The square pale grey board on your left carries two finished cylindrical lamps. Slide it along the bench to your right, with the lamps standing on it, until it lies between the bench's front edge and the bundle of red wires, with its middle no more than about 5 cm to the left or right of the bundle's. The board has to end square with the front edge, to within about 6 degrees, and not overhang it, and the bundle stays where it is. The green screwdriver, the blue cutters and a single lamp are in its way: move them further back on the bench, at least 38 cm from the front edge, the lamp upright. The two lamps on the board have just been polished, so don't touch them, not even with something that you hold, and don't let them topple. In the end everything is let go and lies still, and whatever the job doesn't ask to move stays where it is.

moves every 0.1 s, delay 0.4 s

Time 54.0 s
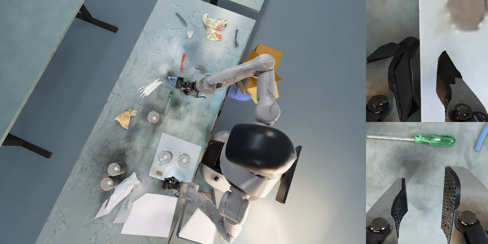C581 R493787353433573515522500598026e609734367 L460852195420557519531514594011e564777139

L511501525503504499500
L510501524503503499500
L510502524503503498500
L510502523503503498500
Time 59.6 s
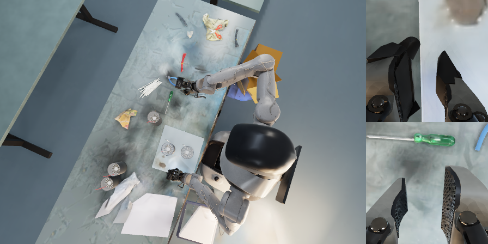C581 R493787353433573515522500598026e609734367 L467852210420557518531513594011e566781146

L510501523503503498500
L510501523503503498500
L500500500500500500500
hold
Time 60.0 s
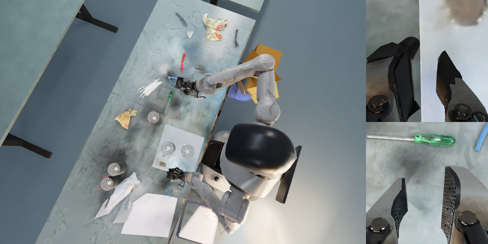C581 R493787353433573515522500598026e609734367 L468852212419556518530514594011e567782147

L499501499
hold
L499501498
hold
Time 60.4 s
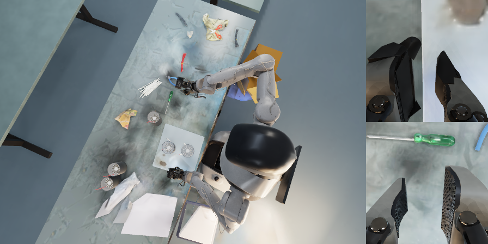C581 R493787353433573515522500598026e609734367 L468852212419557517530514594009e567782147

hold
hold
hold
hold
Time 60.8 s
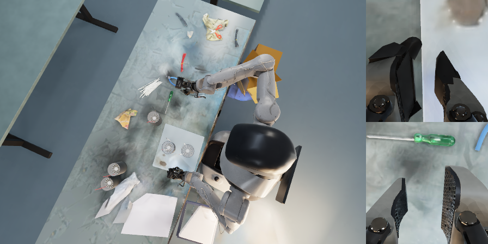C581 R493787353433573515522500598026e609734367 L468852212420557518531513594009e567782147

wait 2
L498501496
L496502493499499500500
L497502494
L495500499
L494500501
L493500502
L494500503
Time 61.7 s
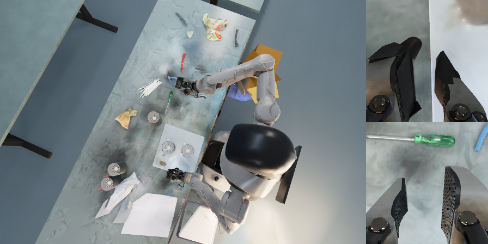C581 R493787353433573515522500598026e609734367 L467852211420557518530514594009e567782147

L494500503
L496500504
L498500505
L500500504
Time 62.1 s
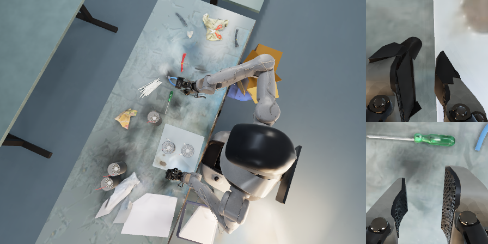C581 R493787353433573515522500598026e609734367 L465852210419557517530515594009e565783147

L500500503
hold
hold
hold
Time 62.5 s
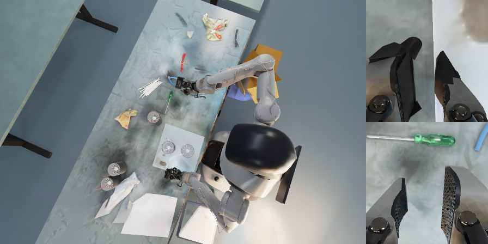C581 R493787353433573515522500598026e609734367 L463852211419557517530514594009e564783148

hold
hold
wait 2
L503501504501501499500
L505501508501502499500
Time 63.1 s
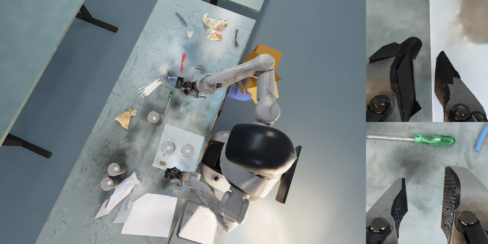C581 R493787353433573515522500598026e609734367 L463852212419557517530514594009e564783148

L506501510502503499500
L507500510502503499500
L507500510502503499500
L508500512503503498500
L509500513503503498500
L510500515502503498500
L510500517502503499500
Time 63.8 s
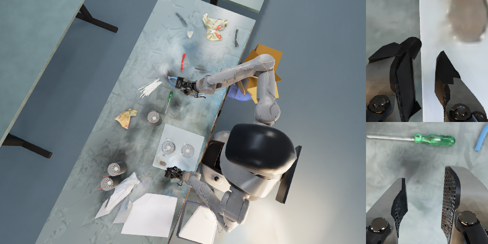C581 R493787353433573515522500598026e609734367 L464852213420557519532513594009e564783148

L511500518502502499500
L511500520503502499500
L511500521503503498500
L511500523503504498500
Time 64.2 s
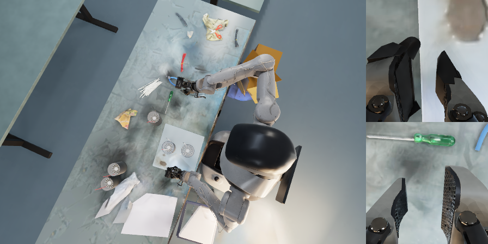C581 R493787353433573515522500598026e609734367 L465852214420557519532513594010e564783149

L512500524503504498500
L512500525503504498500
L500500500500500500500
L500500500
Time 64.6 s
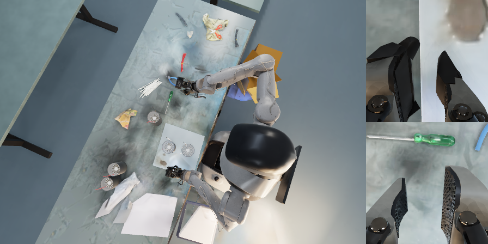C581 R493787353433573515522500598026e609734367 L465852215420557518530514594011e565784150

L501500500
hold
hold
L504501504501501499500
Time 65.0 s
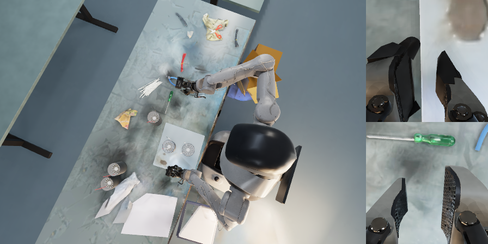C581 R493787353433573515522500598026e609734367 L466852215420557517530514594010e565784150

L506502507501502499500
L507501510502503499500
L509500513502504498500
L510500515503504498500
L511500516503504498500
L511500518503504498500
L512500519503503498500
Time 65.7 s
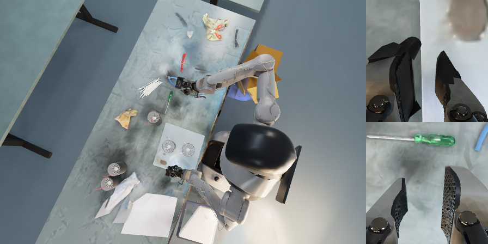C581 R493787353433573515522500598026e609734367 L466852215420557518531514594010e565784150

L513500521503503498500
L513500522503503498500
L512500522503503499500
L511500521503503499500
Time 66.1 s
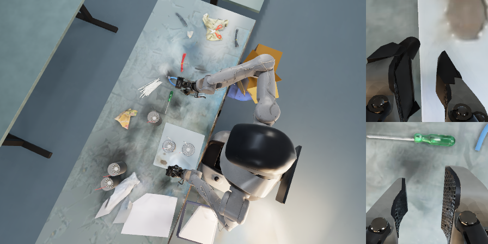C581 R493787353433573515522500598026e609734367 L466852216420557519531514594011e565784150

L511500522503503498500
L511500522503503498500
L511500524503504498500
L512501525503504498500
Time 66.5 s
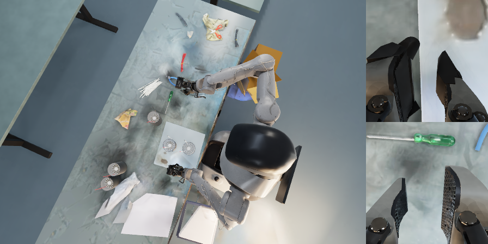C581 R493787353433573515522500598026e609734367 L468852218420557518531513594011e566785151

L511501523503504498500
L500500500500500500500
L500500500
L500501499
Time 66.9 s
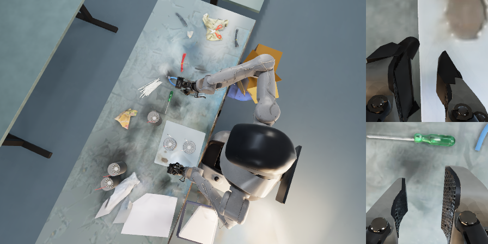C581 R493787353433573515522500598026e609734367 L468852220420557518531513594011e566785152

L499500498
L499500498
hold
hold
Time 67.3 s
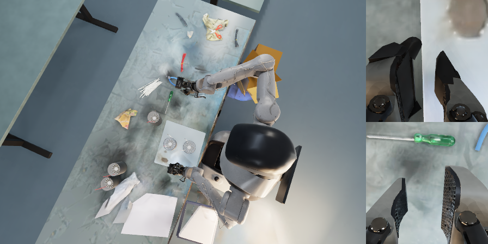C581 R493787353433573515522500598026e609734367 L469852220420557518530514594009e566785152

L498500496
L497501493
L501502500
L506502509501502499500
L507500512502503499500
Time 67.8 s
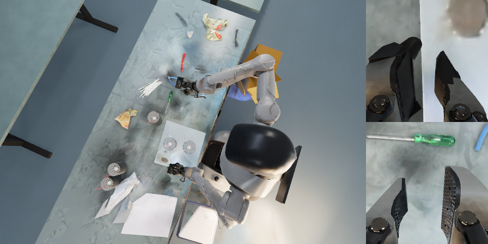C581 R493787353433573515522500598026e609734367 L469852220420557518531513594009e567785152

L506499510502502499500
L507499512502503499500
L508498514502503499500
L509498516502503499500
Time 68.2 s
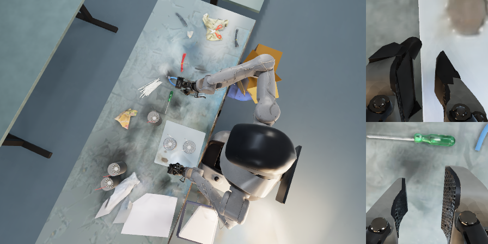C581 R493787353433573515522500598026e609734367 L469852220420557519531513594009e567785152

L510498517503503499500
L510498518503502499500
L511498520503502499500
L511499521503503499500
L511499522503503498500
L510499522502503498500
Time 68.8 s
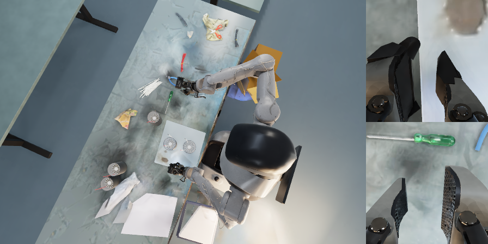C581 R493787353433573515522500598026e609734367 L469852220420557519531513594011e567785152

L511499523503503499500
L511499524503503499500
L510500523503503498500
L510500522502503498500
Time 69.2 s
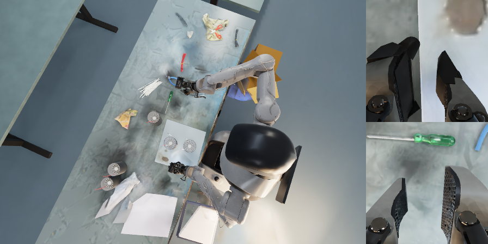C581 R493787353433573515522500598026e609734367 L470852222420557518530513594011e568786154

L510500523503504499500
L511500524503504498500
L511500523503504497500
L512500524503504497500
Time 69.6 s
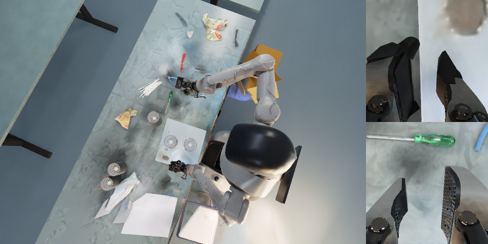C581 R493787353433573515522500598026e609734367 L471852224420557518530513595011e568786155

L513500526504504498500
L512500522504504498500
L500500500500500500500
L500500500
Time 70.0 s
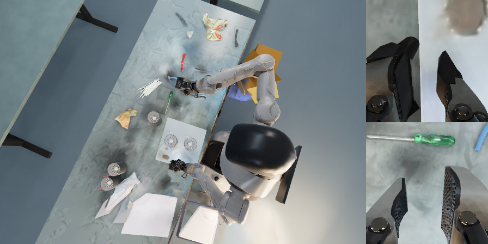C581 R493787353433573515522500598026e609734367 L472852226420557517530513594012e567787156

L499500497
L499500497
L499500498
hold
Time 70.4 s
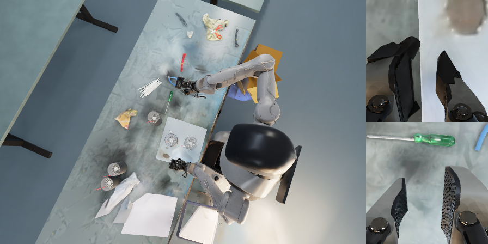C581 R493787353433573515522500598026e609734367 L472852228420557518530513594010e568787157

hold
hold
L499501497
L498502495
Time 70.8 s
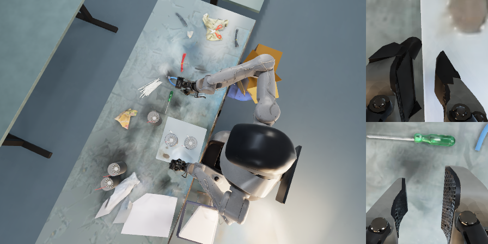C581 R493787353433573515522500598026e609734367 L472852227420558518530513594009e568787157

L502503501501501500500
L505502509501502499500
L507501510
L507499510501501499500
L508499511502502499500
L509499513503503499500
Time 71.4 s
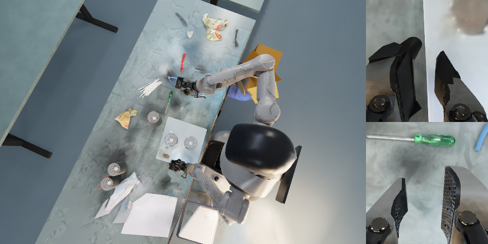C581 R493787353433573515522500598026e609734367 L472852227420557519531512594009e568787156

L509499515503503499500
L510499516503503498500
L511499518503502498500
L512499519503502498500
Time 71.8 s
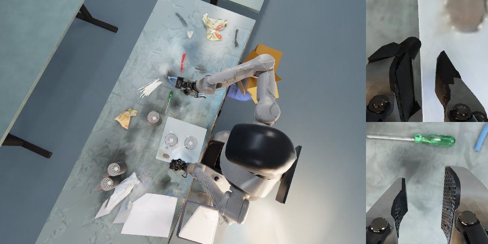C581 R493787353433573515522500598026e609734367 L473852228420557519531512594010e568787157

L512499521503503498500
L511499520503503498500
L511499521503503497500
L512499523503503497500
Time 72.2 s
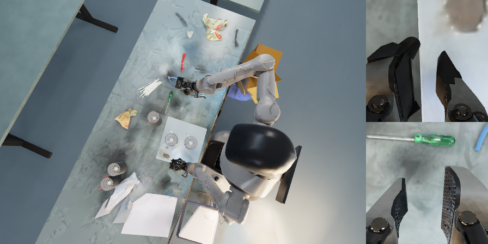C581 R493787353433573515522500598026e609734367 L473852228420557519531511595011e568787157

L512499524503504498500
L512499524503504498500
L510500521503503498500
L510500522503503498500
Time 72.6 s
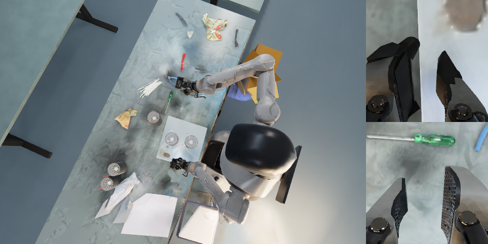C581 R493787353433573515522500598026e609734367 L474852230421558519530511595011e569788158

L511500523503504497500
L512500524503504497500
L512499523503504497500
L513499524503504498500
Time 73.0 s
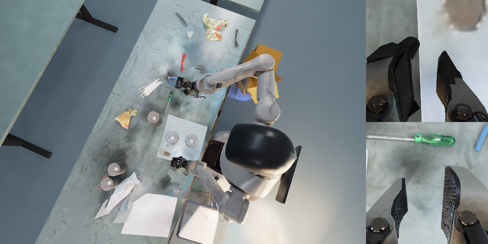C581 R493787353433573515522500598026e609734367 L475852232421559519530510595011e569788160

L512499523503504498500
L512500523503503498500
L512500522503503497500
L512500522503504497500
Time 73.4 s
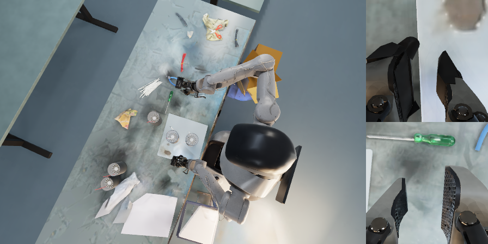C581 R493787353433573515522500598026e609734367 L476852235422560520531509595012e568789161

L512500521503504498500
L512500520503504498500
L511500518503504498500
L510500516503504498500
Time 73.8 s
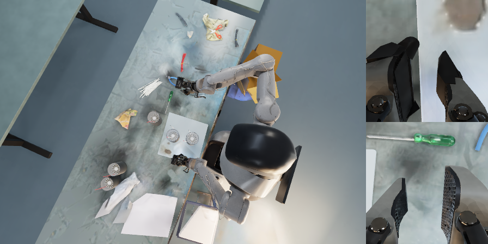C581 R493787353433573515522500598026e609734367 L476852237422560520531509595012e569789162

L510500516503503498500
L510500516503503498500
L510500516503503498500
L510500516502504498500
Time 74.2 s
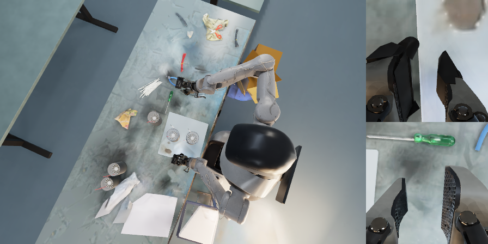C581 R493787353433573515522500598026e609734367 L477852238423560520531508595012e569789163

L510499517502503498500
L511499518502503498500
L512499521503503498500
L512499522503503498500
L513499523503504498500
L513499523503504497500
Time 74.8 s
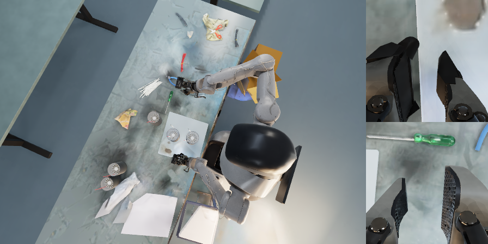C581 R493787353433573515522500598026e609734367 L477852238423560520531508595012e569789163

L513499523503503497500
L513499523503503497500
L514499525503504497500
L513500523503504497500e506502510
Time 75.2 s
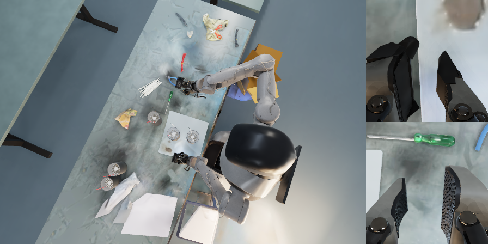C581 R493787353433573515522500598026e609734367 L478852240423561520531508595012e569790164

L513499523503504497500e507501511
L513499522503503497500
L500500500500500500500
L500500500
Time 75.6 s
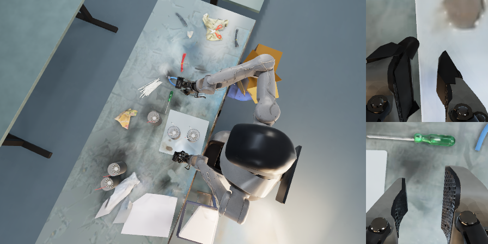C581 R493787353433573515522500598026e609734367 L479852242424562520531507595012e569790166

hold
L501500502
L501500502
L497499498
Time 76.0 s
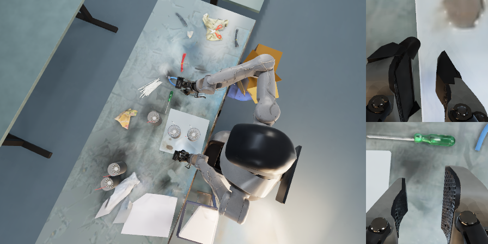C581 R493787353433573515522500598026e609734367 L480852245425562521531506595011e570790167

L493497496
L491496495
L490497496
L492498498500499501500
L492499499e500501506
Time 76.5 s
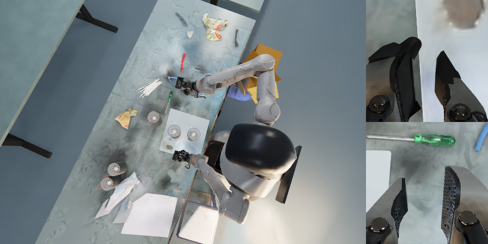C581 R493787353433573515522500598026e609734367 L480851244425562522532506595009e570790167

L493499499
L493499499
L493499499
L495500500
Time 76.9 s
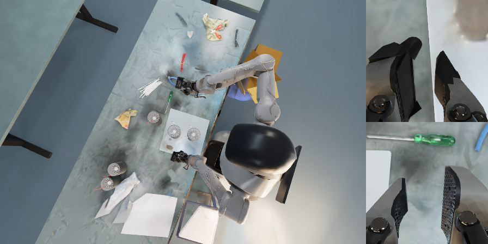C581 R493787353433573515522500598026e609734367 L477851243424562521532506595009e568790167

hold
hold
hold
hold
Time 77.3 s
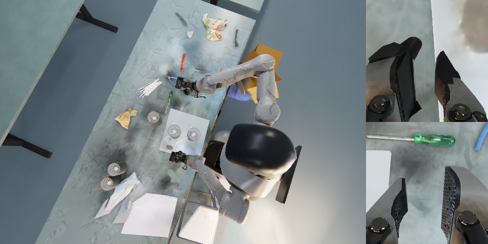C581 R493787353433573515522500598026e609734367 L474850243424562521531506595009e568791168

L499501500
L499502499
L499502499
L500502500
L500503500
L500503501
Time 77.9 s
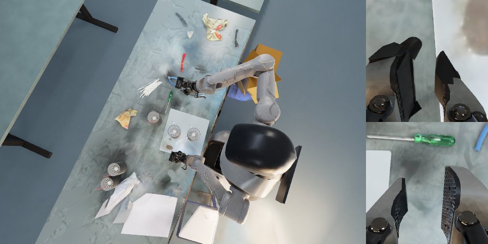C581 R493787353433573515522500598026e609734367 L474851243424562521531506595009e568791168

L500502501
L500502501
L500502500
L500502500
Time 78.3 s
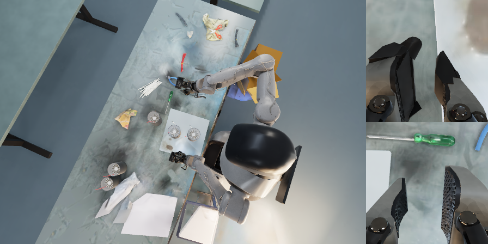C581 R493787353433573515522500598026e609734367 L474852242424562521531506595009e568791168

L500503500
L501504500
L501504500
L500500500500500500500
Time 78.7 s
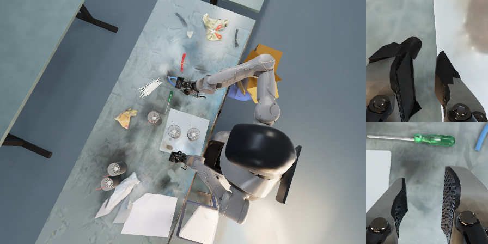C581 R493787353433573515522500598026e609734367 L474853242424562521531506595009e567791168

hold
hold
hold
L501500502
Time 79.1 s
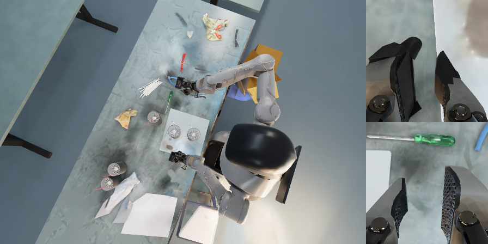C581 R493787353433573515522500598026e609734367 L473852243423561521531506595009e567791169

L501500504
L502500505
L502500506
L502500506
L501500506
L501500506
L501500506
L502500506
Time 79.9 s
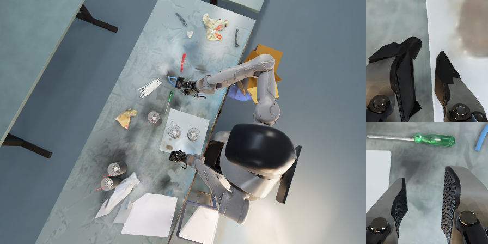C581 R493787353433573515522500598026e609734367 L474852244424561521531506595009e567791170

L502500506
L503500507
L500500500500500500500
hold
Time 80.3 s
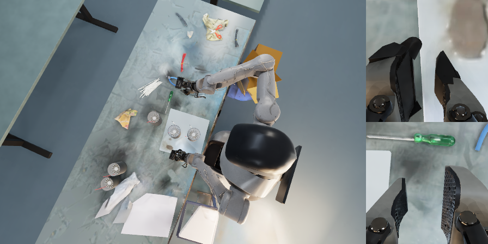C581 R493787353433573515522500598026e609734367 L474852246423561521531506595009e567791171

hold
hold
hold
L502500504
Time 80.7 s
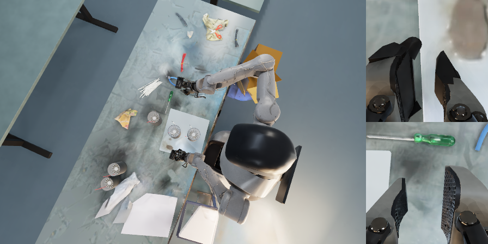C581 R493787353433573515522500598026e609734367 L474852246423561520530507595009e567792172

L504500507501501499500
L506500510501502498500
L507499512501503498500
L508499514502503498500
L509498516502504498500
L511498518502504498500
L511498520503504498500
L512498521503503498500
L513498521503503498500
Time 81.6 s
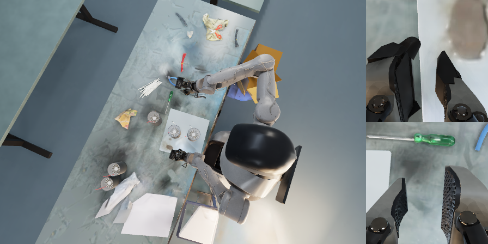C581 R493787353433573515522500598026e609734367 L474853246424562520530507595010e567792172

L513498522503504498500
L512499522502504498500
L512499522502504497500
L512499524503504497500
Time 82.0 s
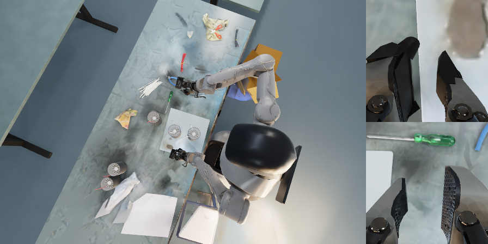C581 R493787353433573515522500598026e609734367 L475852248425562520531506595011e567792172

L500500500500500500500
L500500500
L500501500
hold
